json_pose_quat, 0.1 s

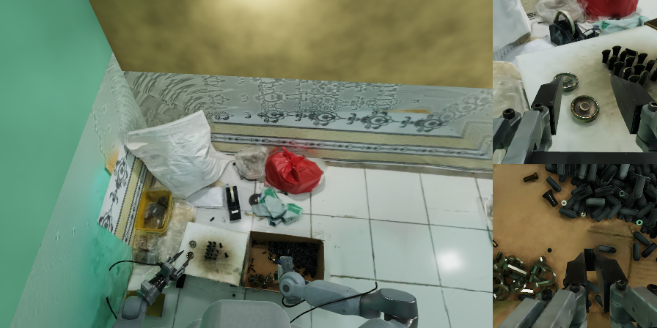R 336 -144 79, 34 3 -94, 12 -99 1, 10. L 364 286 176, 79 -52 -32, -54 -84 0, 44. Camera 53 -2 1568, 49 3 -87, 5 -100 0
{"right": {"position": [0.336, -0.144, 0.079], "rotation": [0.006, -0.983, -0.060, -0.172], "gripper": 0.010}, "left": {"position": [0.364, 0.286, 0.176], "rotation": [0.166, 0.779, -0.230, 0.559], "gripper": 0.044}}

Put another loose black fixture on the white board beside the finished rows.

{"right": {"position": [0.337, -0.136, 0.126], "rotation": [0.019, -0.979, -0.110, -0.172], "gripper": 0.000}, "left": {"position": [0.364, 0.286, 0.177], "gripper": 0.045}}
